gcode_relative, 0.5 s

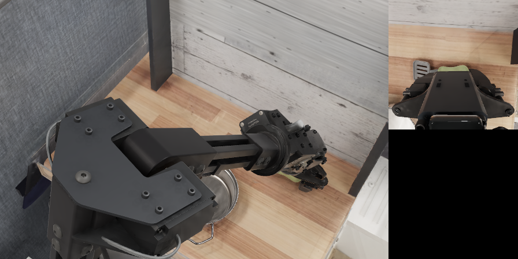R 353 -60 19, 35 9 -93, 10 -99 -6, 43. Camera 0 -150 615, 47 32 -82, 56 -83 0

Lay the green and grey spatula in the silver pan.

G91 G1 X-0.9 Y-0.4 Z-0.2 A0.0 B0.0 C0.0 S37.2
